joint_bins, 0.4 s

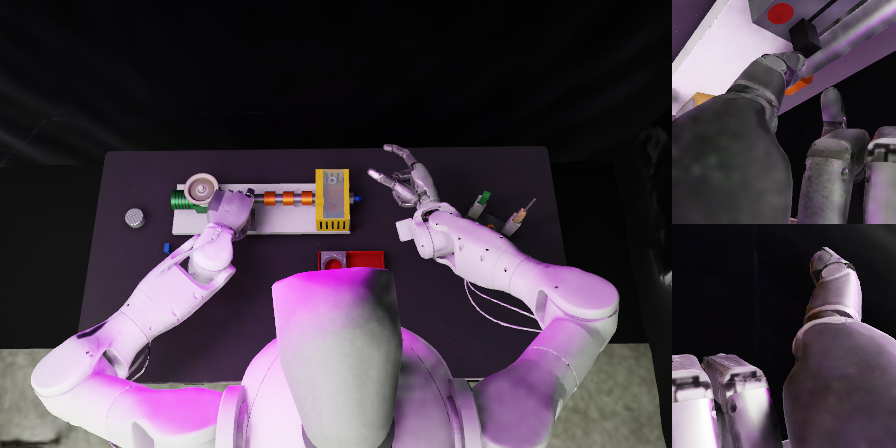R joints 69 -45 -5 86 -5 -31 21, 561 -95 180, 43 90 -3, -78 38 50, 94, tips -64 -40 200, -64 -153 199, -28 -77 98, -6 -78 91, 12 -85 82. L joints 45 -60 26 103 -132 4 -26, 501 214 97, 42 0 -91, 91 -2 42, 24, tips -46 80 195, -45 111 195, -26 79 99, -6 81 93, 13 87 83. Camera 22 17 1262, 35 -1 -94, -3 -100 0

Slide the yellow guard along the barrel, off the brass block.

128 128 128 128 128 128 128 255 128 128 128 128 128 128 128 128 128 128 128 128 128 128 128 129 126 129 132 130 131 128 70 128 128 128 128 128 128 128 128 128 128 128 128 128 128 128
